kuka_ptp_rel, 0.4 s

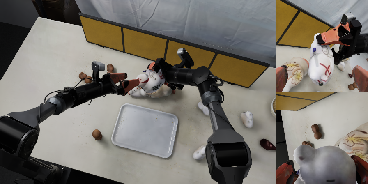R joints 19 120 -98 53 49 4, 459 0 188, 28 72 -64, -9 -64 -76, 84. L joints -11 96 -43 57 -50 -78, 388 93 220, 64 -74 -19, -49 -59 64, 91. Camera -8 -48 985, 42 11 -90, 26 -97 0

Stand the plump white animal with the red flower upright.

R: PTP_REL {A1 -0.27, A2 0.10, A3 -0.33, A4 0.41, A5 -0.39, A6 1.16}
R: GRIP(77.8)
L: PTP_REL {A1 -0.43, A2 0.13, A3 0.10, A4 -0.20, A5 -0.14, A6 -0.13}
L: GRIP(90.6)
